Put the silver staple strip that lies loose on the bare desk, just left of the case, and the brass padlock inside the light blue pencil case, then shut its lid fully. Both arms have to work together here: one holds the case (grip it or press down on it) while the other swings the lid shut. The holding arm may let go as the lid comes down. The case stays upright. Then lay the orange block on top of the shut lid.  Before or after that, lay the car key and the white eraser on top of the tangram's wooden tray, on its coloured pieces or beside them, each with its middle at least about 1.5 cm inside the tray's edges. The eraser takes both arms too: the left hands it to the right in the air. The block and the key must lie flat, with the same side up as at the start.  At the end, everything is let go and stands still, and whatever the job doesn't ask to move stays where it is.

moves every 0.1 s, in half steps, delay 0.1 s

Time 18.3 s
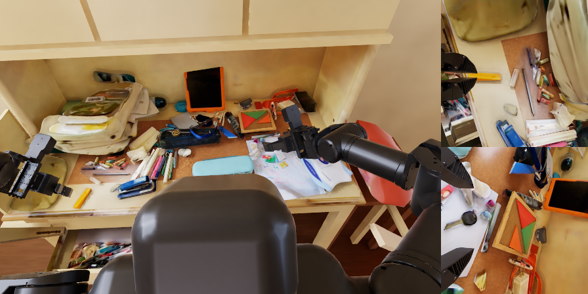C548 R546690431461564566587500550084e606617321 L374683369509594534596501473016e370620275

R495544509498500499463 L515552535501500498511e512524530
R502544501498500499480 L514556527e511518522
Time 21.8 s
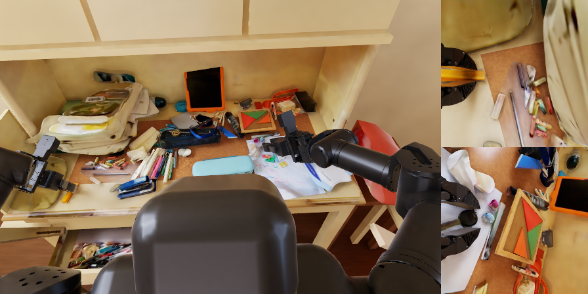C548 R545698433461564566586500551032e602621324 L365698383509593535597500475017e374626287

R504488501500502500469 L500484500500504500483
R502482501500504500490 L500466500500508500484
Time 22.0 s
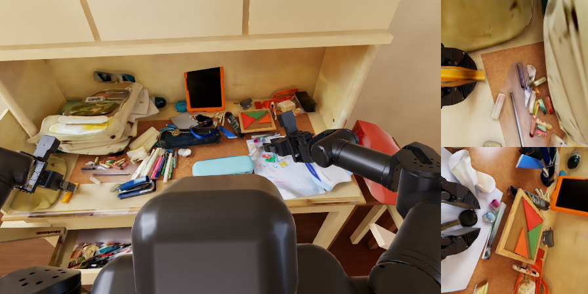C548 R545698433461565566586500550032e602620324 L365698383510593534597499474017e374625287

R500464503503506500490 L505426504502518501490
R499448507504508501490 L513398506502526501490
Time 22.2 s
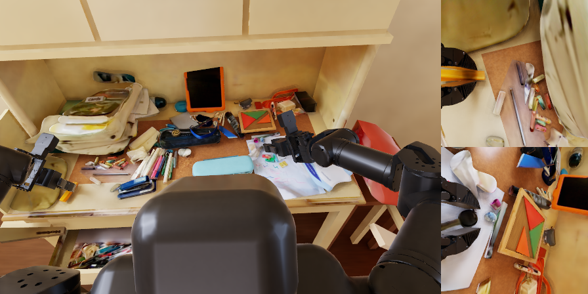C548 R546698432463566566587500549032e603620323 L365693382512594533595498470017e374623286

R496438512505510504490 L560410515503532502490
R494438511505510504490 L605438522503536502490
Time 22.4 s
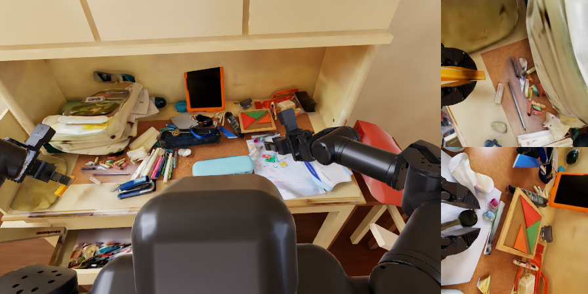C548 R546693432466565568589499545032e604618323 L370681383515593532591500458017e373619287

R489442517506510502490 L633472522500536500490
R484446526506512502490 L638488523502534501490
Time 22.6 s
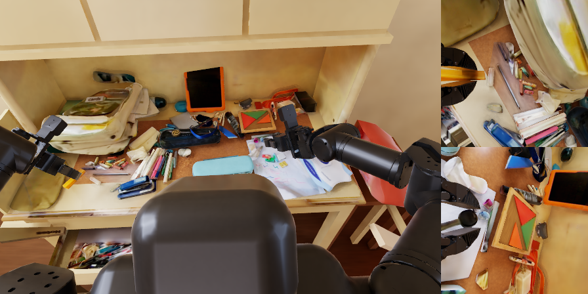C548 R546689433468565569591499542032e604617323 L380679385518594530586499449017e373618289

R473460534505512504490 L639496521502534501490
R469470539505510504490 L639496521501532498490
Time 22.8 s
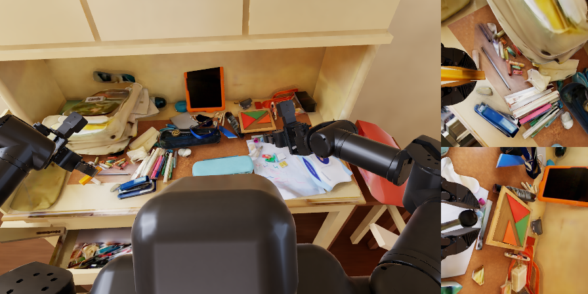C548 R544686435471564571592499538032e603616324 L394678387521594528580500439017e375619293

R471478543506510502490 L639496521501532498490
R475482544506510502490 L639496521500532500490
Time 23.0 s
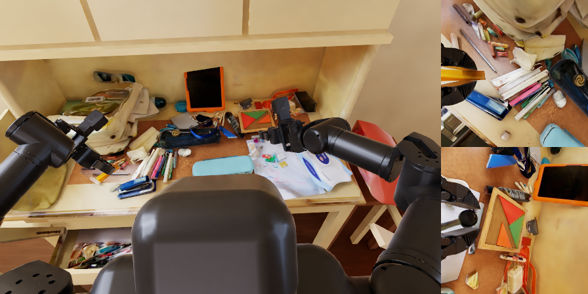C548 R540685439474563573594499534032e599617327 L412678390526593525570499429017e379621299

R472484542505510504490 L637496520500532500490e550520563
R474486543503510502490 L637494520502532501490e555518562
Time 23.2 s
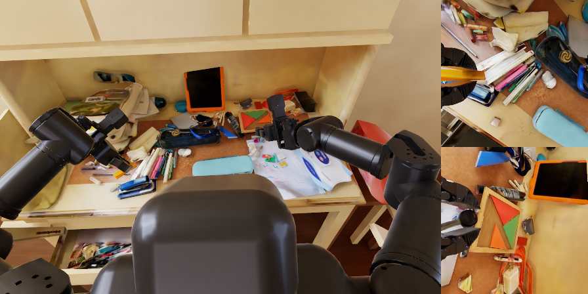C548 R538684443476562575595499531032e594618329 L426678392528593521561500421017e384623305

R474484543503510502490 L639498519500532500490
R474484543505512504490 L637496520500532500490
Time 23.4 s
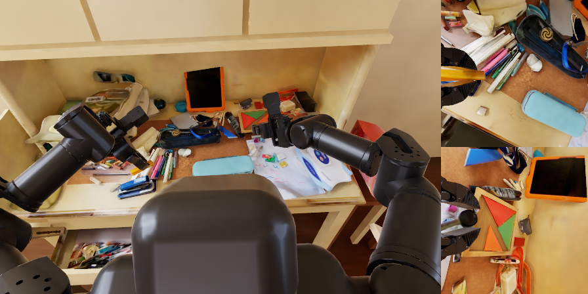C548 R535684445478562575596499529032e591619331 L437678393530593519554499416017e388624310

R474484543505512504490 L635496523502530501490
R472486542503510502490 L635496523502530501490
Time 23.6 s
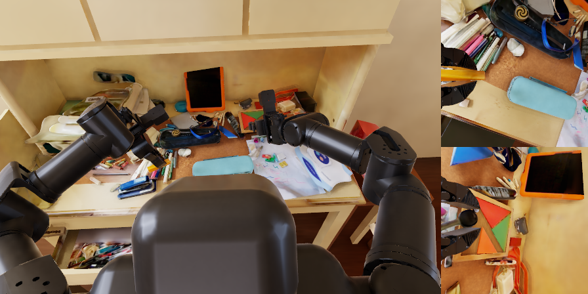C548 R533684449480561577597499525032e586619334 L451678395532593515544499410017e395624317

R476486543504510501490 L633496522500532500490
R478486541504510501490 L631496522500530500490
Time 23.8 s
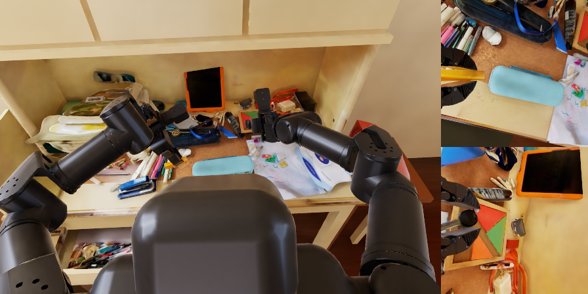C548 R530684453483561577597499522032e580620336 L465678397534593511534499406017e403624323

R480494535505510504490 L622506523502528501490e592502542
R484502533505510504490 L615514520503526500490e593508534
